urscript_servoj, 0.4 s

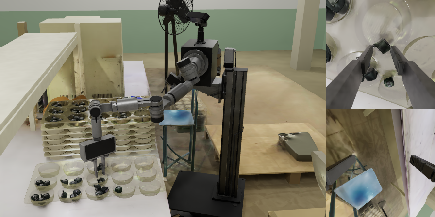R joints 95 -40 -98 -129 36 87 -55, 394 -408 58, 55 -1 -84, 84 -2 55, 92. L joints 28 24 -31 -43 -79 86 61, 400 822 65, 0 0 -100, -57 -82 0, 30. Torso joints 652. Base. Head 59 43. Camera -263 2159 921, 24 -91 -34, -97 -26 0
servoj([1.6647, -0.7055, -1.7153, -2.2590, 0.6331, 1.5132, -0.9576]) # right
rq_move(0) # right
servoj([0.4822, 0.4176, -0.5387, -0.7452, -1.3721, 1.4976, 1.0605]) # left
rq_move(171) # left
set_torso([0.652])
set_base([0.000, 0.000, 0.0000])
set_head([1.0359, 0.7514])

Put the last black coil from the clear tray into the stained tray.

servoj([0.5051, 0.4176, -0.5402, -0.7574, -1.3782, 1.4800, 1.0014]) # left
rq_move(145) # left
